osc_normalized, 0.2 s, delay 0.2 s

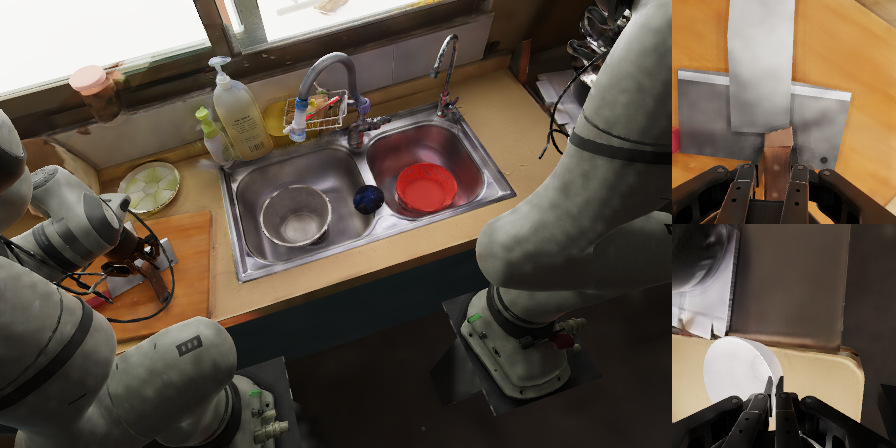R 287 -712 79, 37 1 -93, -93 0 -37, 5. L 377 445 36, -4 -1 -100, 38 -92 0, 29. Camera -127 33 831, 51 -7 -86, -29 -95 -9

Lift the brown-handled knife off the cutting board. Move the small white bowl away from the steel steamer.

[0.011, 0.168, -0.003, 0.000, 0.000, 0.000, 0.99, 0.000, 0.000, 0.000, 0.000, 0.000, 0.000, 0.99]
